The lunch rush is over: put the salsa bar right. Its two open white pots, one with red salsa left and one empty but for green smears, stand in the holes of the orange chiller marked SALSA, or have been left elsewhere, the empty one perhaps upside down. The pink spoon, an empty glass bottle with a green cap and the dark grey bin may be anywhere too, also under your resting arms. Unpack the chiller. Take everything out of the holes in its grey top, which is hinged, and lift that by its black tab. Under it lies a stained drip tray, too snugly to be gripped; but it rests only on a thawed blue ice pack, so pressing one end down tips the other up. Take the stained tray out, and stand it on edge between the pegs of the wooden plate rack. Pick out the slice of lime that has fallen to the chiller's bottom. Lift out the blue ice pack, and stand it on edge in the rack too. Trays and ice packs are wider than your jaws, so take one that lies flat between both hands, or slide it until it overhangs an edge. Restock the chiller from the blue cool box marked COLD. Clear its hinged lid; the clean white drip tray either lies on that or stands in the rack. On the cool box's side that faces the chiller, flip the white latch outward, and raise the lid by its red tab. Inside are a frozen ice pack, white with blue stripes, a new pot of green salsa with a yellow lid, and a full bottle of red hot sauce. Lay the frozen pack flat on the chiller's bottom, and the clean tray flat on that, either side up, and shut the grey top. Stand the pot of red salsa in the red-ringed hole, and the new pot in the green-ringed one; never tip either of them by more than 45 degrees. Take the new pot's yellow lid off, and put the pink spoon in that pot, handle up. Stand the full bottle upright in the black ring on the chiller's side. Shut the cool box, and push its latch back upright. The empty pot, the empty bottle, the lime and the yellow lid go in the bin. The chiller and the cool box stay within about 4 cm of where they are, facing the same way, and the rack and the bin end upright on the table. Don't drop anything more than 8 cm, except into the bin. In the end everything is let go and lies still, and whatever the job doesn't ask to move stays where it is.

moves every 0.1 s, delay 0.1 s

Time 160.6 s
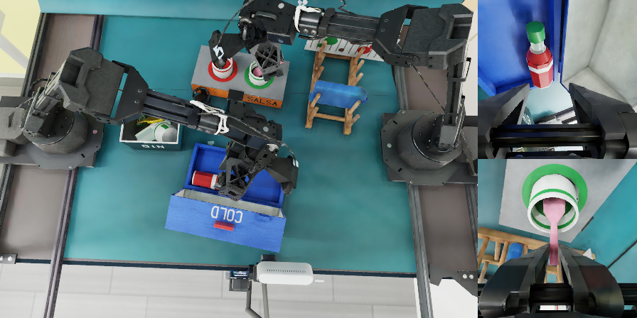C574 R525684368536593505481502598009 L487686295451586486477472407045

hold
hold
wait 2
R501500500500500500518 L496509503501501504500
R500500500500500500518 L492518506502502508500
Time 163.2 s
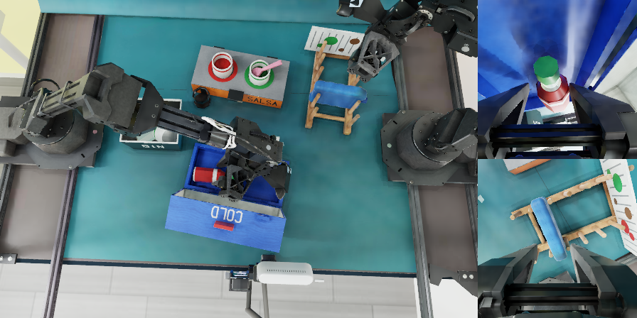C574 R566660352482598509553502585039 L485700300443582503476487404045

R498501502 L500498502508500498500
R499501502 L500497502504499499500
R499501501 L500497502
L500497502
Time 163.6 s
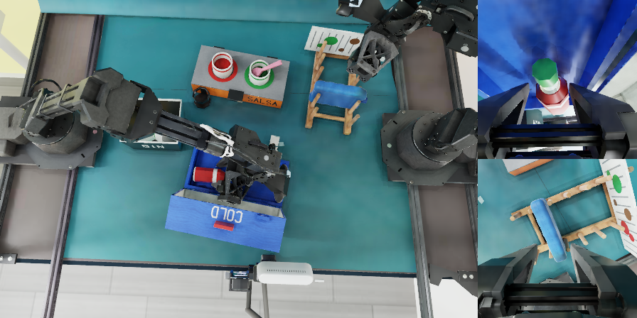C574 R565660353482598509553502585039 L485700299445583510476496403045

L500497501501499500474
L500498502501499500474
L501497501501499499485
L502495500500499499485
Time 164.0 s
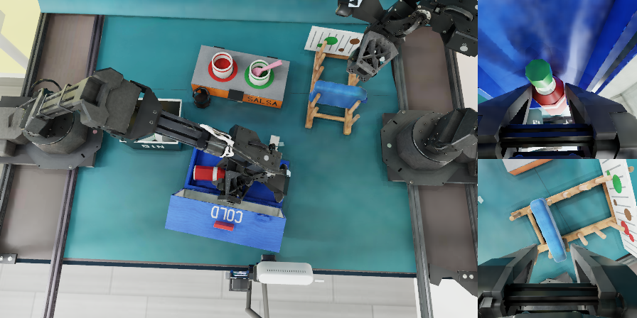C574 R565661353482598509553502585039 L485700299445583511476497403035

L503485501500500498485
L502476503
L501465504500499498490
L498460506501498499490
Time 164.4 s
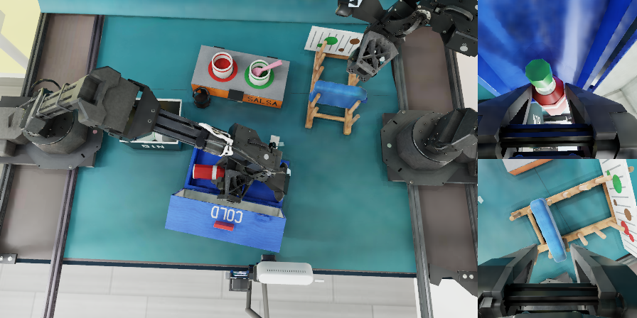C574 R565661353482598509553502585039 L484695300445583511476497403035

L496465514507491495490
L495472521513485490490
L494480529520478486490
L493486534523474483490
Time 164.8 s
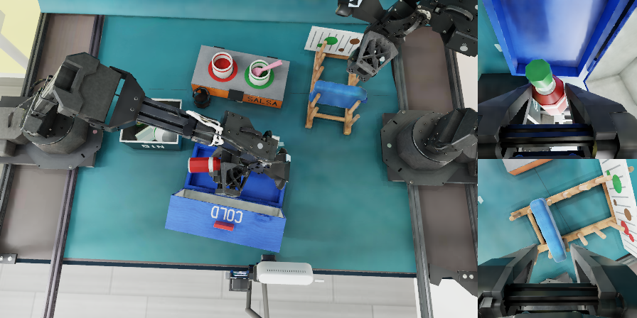C574 R565661353482598509553502585039 L483686304451586515493513401035

L493489535525473482490
L493490536525473482490
L493490536525473483490
L492490537526473483490
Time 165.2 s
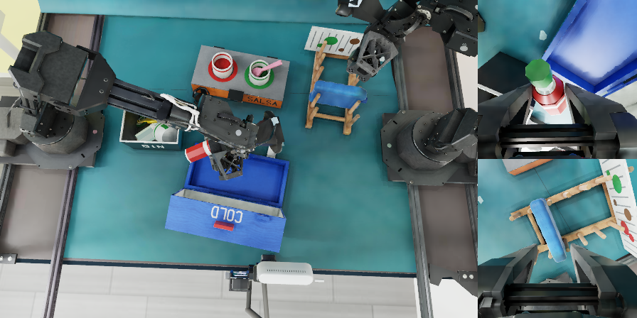C574 R565661353482598509553502585039 L481683313464590526533538414035

L492490538526472483490
L492491537526473483490
L492491538526473483490
L491490539526473484490
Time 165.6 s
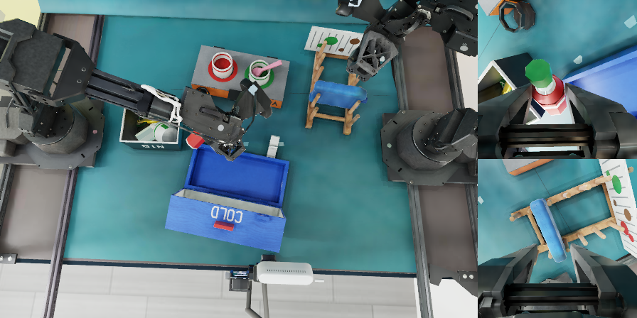C574 R565661353482598509553502585039 L480681322472586542569549446035

L491490539527473484490
L491489539527472484490
L490489539527472484490
L489489539527472485490
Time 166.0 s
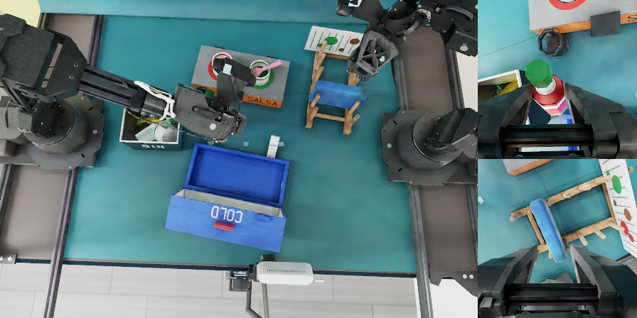C574 R565661353482598509553502585039 L480679334473577558591540490035

L489489539527472485490
L488489539527473486490
L488493535525475489490
L488497531523477491490
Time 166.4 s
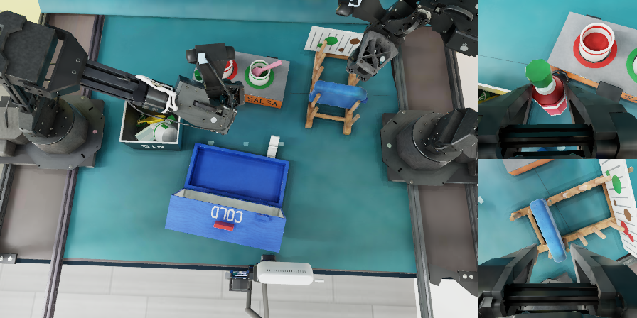C574 R565661353482598509553502585039 L479675344468567567595518527035

L491507522516484495490
L495515514510489498490
L497519508505493501490
L498520506503495502490
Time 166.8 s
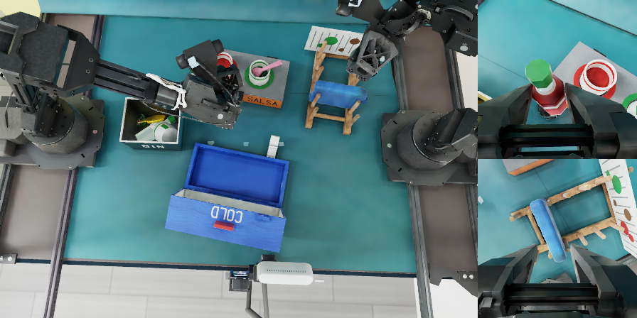C574 R565660353482598509553502585039 L478677351460559570588502547035

L498514505502497502490
L499509504
L499505504
L499505504
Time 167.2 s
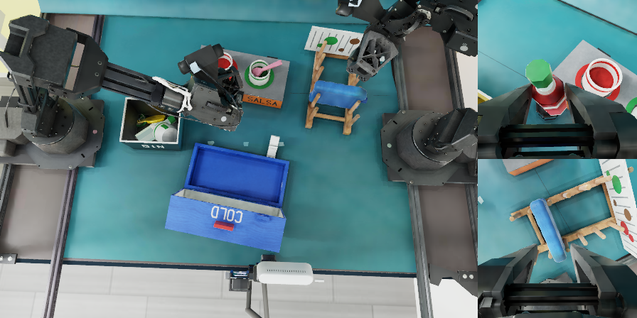C574 R565661353482598509553502585039 L478681351459558570587502550035

L499505504
L499505504
L500503504
L500501503
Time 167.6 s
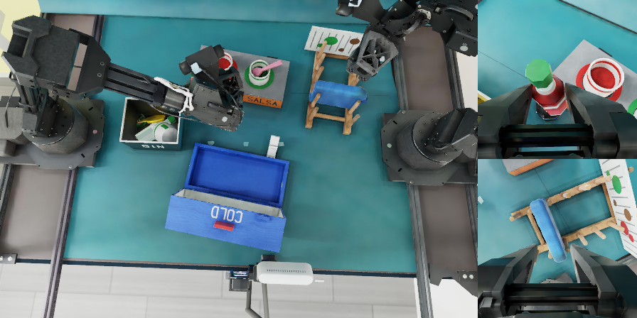C574 R565660353482598509553502585039 L478682352457557570586503551035

hold
hold
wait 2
L500501500497500502490
L500502500495499505490
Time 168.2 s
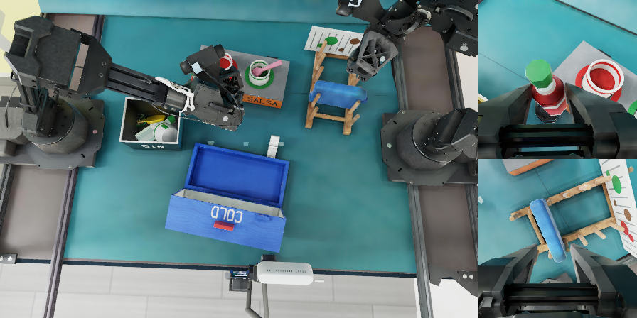C574 R565660353482598509553502585039 L478682352457557570586503551035

L499503499494499506490
L498503498494499506490
L499501497496499504490
L499501498498500502490
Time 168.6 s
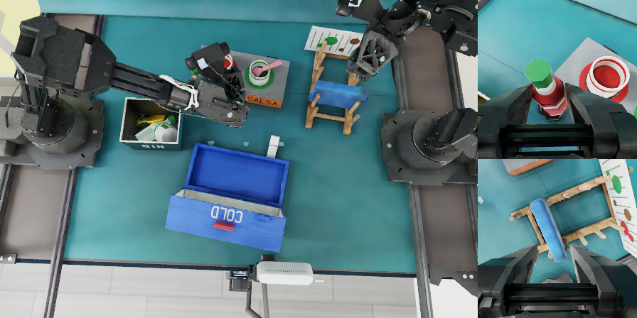C574 R565661353482598509553502585039 L478683352452558566585512551035

hold
hold
hold
hold
hold
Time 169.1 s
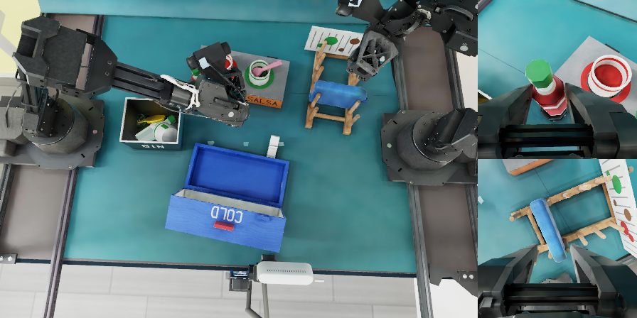C574 R565661353482598509553502585039 L478683352452558566585512551035

hold
L500501500
L500501499500501501490
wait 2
L500502499
L500503499
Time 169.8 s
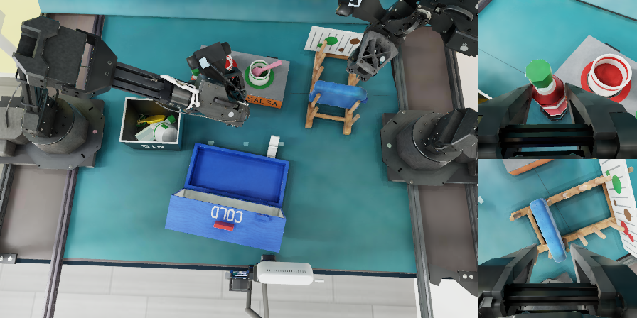C574 R565660353482598509553502585039 L478683352452558566585513551035

L500506499500500502490
L499509500500500504490
L498510500500500504490
L499510499501500504490
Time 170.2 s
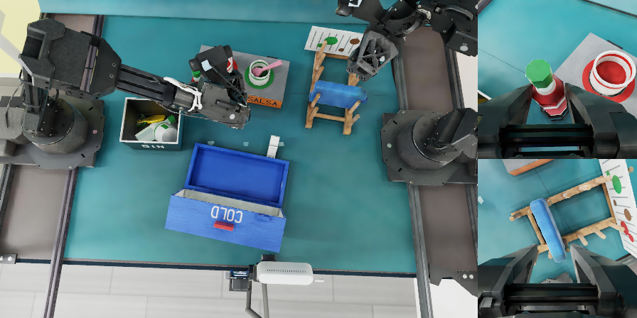C574 R565660353482598509553502585039 L478685352451557566585515550035

L499509499501500503490
L499509499501500503490
L499505500
L500502499
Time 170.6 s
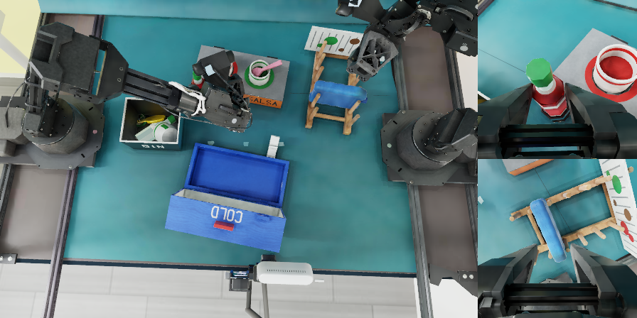C574 R565660353482598509553502585039 L477689352449554567585518550035

hold
hold
L500505499
L500510499500498500490
L500513499500498499490
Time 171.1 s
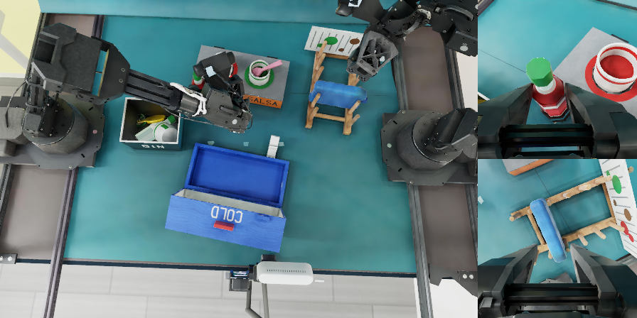C574 R565660353482598509553502585039 L477690352449554567584519550035

L500514499499498498490
L501513499499498497490
L501511499500498497490
L500508500
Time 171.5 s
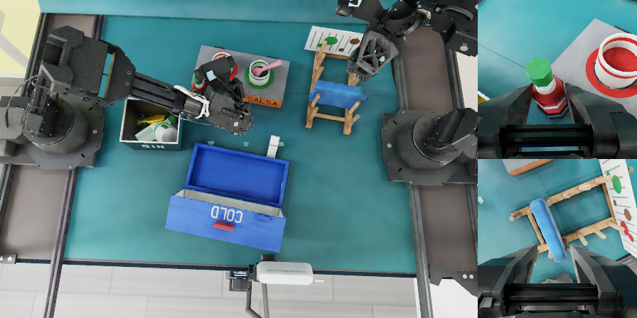C574 R565660353482598509553502585039 L477694352448555565584517552035

L500504500
hold
hold
L500501501500499499514
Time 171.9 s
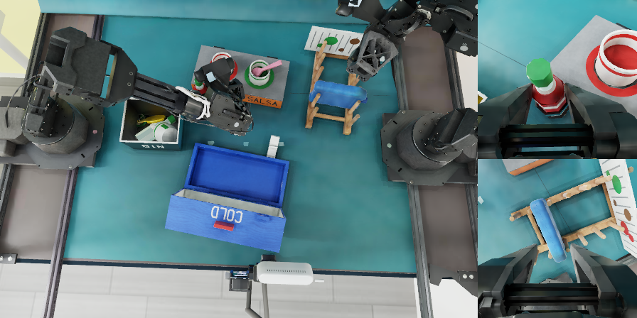C574 R565660353482598509553502585039 L477695352448555565584517552035

L500501500500499499510
L502500499500500499507
L503499499
L509492492500500498500
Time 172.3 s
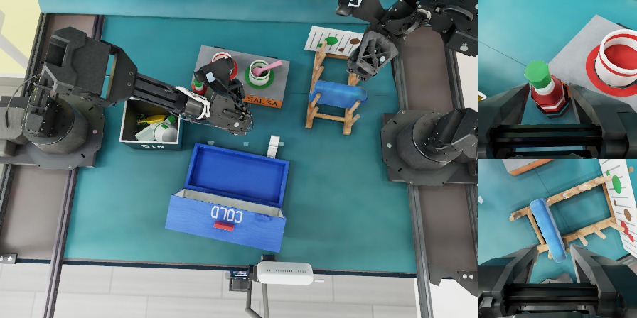C574 R565660353482598509553502585039 L478695352448556565584516552045

L514484486
L516470481
L516460477
L512452478499502499500
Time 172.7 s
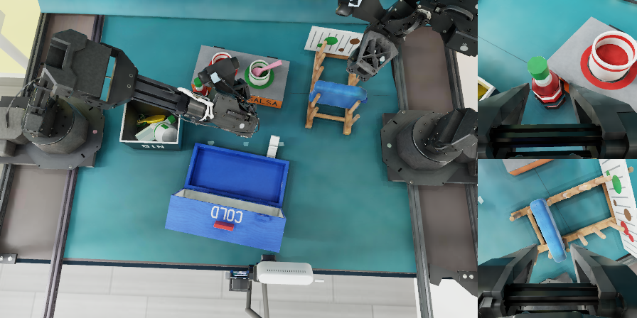C574 R565660353482598509553502585039 L482688347448556565583516553045

L508446479498503498500
L507454465491507493500
L508466450483512489500
L509476433476517485500
